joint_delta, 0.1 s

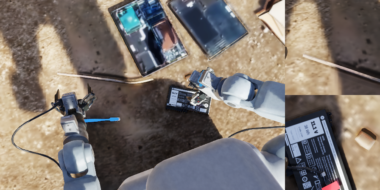R joints -68 32 -14 112 40 -41 7, 300 -205 126, 33 22 -92, 66 -75 6, 101. L joints 92 -76 -29 -116 -11 30 1, 426 207 242, 82 -13 -56, -14 -99 2, 101. Camera 130 62 1452, 15 -6 -99, -35 -94 0

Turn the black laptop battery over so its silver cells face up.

R694468264470559499511500
